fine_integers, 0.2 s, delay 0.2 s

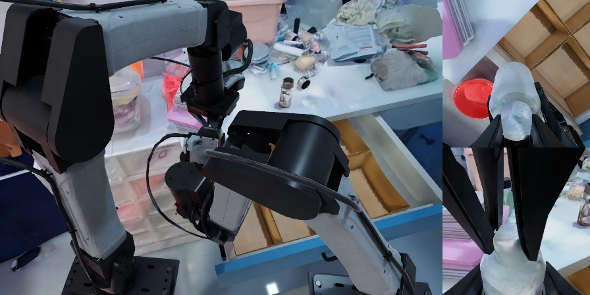R 297 80 75, 99 -11 -3, -11 -99 -2, 40. L 302 79 112, -1 -1 -100, -40 -91 1, 22. Camera -89 2 567, 59 9 -80, 10 -99 -5
29692,7998,7510,22012,-1442,21404,4009,30220,7934,11227,30627,-6469,-186,2194

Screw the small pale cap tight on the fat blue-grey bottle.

29679,7771,7757,21881,-1658,21384,2914,30265,7745,11162,28580,-12481,-124,1058
